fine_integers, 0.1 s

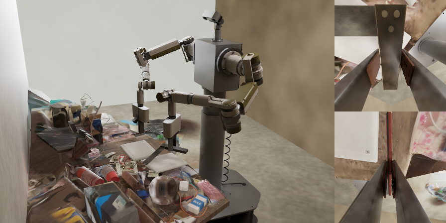R 443 -115 63, 1 1 -100, 26 -97 0, 6. L 372 241 105, 0 0 -100, -71 -71 0, 33. Camera 954 1734 893, -33 -88 -34, -94 35 0
44278,-11543,6348,-31099,-4062,-96,565,37166,24096,10524,29030,-11998,-65,3300

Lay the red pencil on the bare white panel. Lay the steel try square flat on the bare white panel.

44437,-10164,6308,-31270,-2701,-69,0,37166,24096,10524,29049,-11994,-72,0
